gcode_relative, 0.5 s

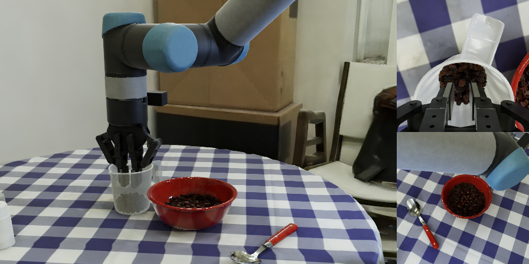R 706 -183 66, 0 0 -100, -100 -2 0, 17. Camera 272 524 351, 37 -90 -23, -92 -38 0

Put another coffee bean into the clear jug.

G91 G1 X-10.5 Y-2.1 Z62.9 A0.5 B-0.2 C-3.6 S13.1
